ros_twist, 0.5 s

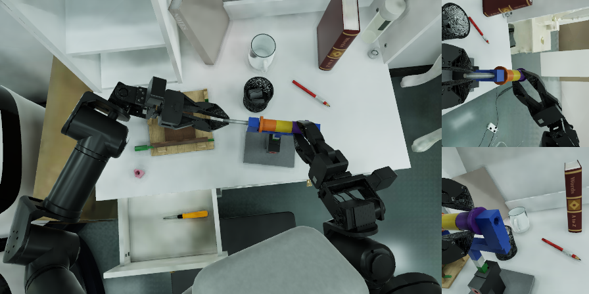R 385 -174 234, 84 22 -50, -53 12 -84, 30. L 427 8 230, -20 -92 -34, -98 21 0, 10. Camera 201 41 1003, 20 -2 -98, -10 -99 0

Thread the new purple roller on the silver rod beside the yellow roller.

right_twist: {linear: {x: 0.000, y: 0.000, z: 0.000}, angular: {x: 0.00, y: 0.00, z: 0.00}}
right_gripper: {position: 0.000}
left_twist: {linear: {x: -0.003, y: -0.016, z: 0.000}, angular: {x: 0.00, y: 0.00, z: 0.00}}
left_gripper: {position: 0.000}
